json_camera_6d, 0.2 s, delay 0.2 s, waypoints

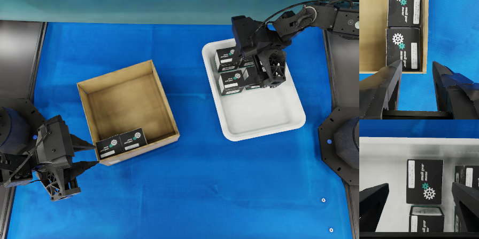R 152 -119 635, -43 35 83, -21 -94 28, 65. L -194 80 569, 59 2 81, 33 91 -26, 30. Camera 687, -1 -28 -96
{"right": {"position": [0.152, -0.119, 0.635], "rotation": [-0.876, 0.057, -0.478, -0.214, -0.936, 0.280], "gripper": 0.065}, "left": {"position": [-0.194, 0.080, 0.569], "rotation": [0.741, -0.418, -0.526, 0.326, 0.908, -0.263], "gripper": 0.030}}

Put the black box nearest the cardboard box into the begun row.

{"right": {"position": [0.147, -0.110, 0.672], "rotation": [-0.808, -0.013, -0.590, -0.198, -0.936, 0.292], "gripper": 0.065}, "left": {"position": [-0.176, 0.095, 0.604], "rotation": [0.727, -0.399, -0.559, 0.306, 0.917, -0.256], "gripper": 0.020}}
